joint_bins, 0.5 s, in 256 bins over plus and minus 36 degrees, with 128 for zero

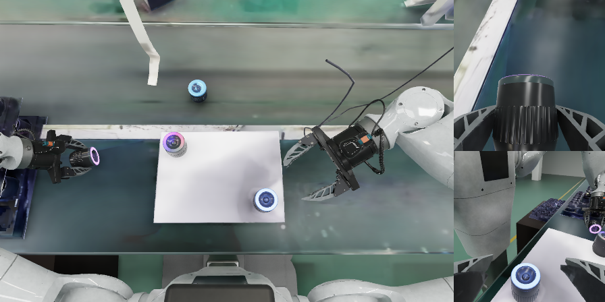R joints -122 30 103 -104 91 -30 89, 251 -161 268, -47 81 -34, 86 50 0, 78. L joints 131 46 -63 -85 -78 -37 -45, 342 416 53, 14 -48 -86, -96 -27 0, 57. Camera 150 -7 847, 27 0 -96, 1 -100 0

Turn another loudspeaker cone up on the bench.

128 128 128 128 128 128 128 255 144 123 120 134 132 126 137 74
